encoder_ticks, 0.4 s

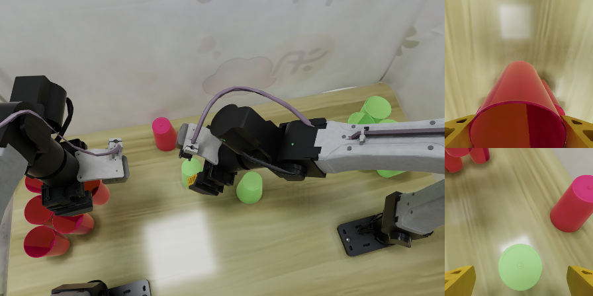R joints 57 90 53 -7 -6 -6, 218 56 115, 30 66 -69, 91 -42 0, 69. L joints -11 78 68 -81 0 79, 213 269 154, 0 1 -100, -100 0 0, 59. Camera -5 61 713, 37 -10 -92, -25 -97 0
2695,3075,2651,1973,1983,1981,69,1920,2936,2826,1131,2047,2945,59

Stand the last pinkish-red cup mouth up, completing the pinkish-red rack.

2702,3160,2629,2069,1988,1987,70,1944,2932,2653,1304,2057,2970,48
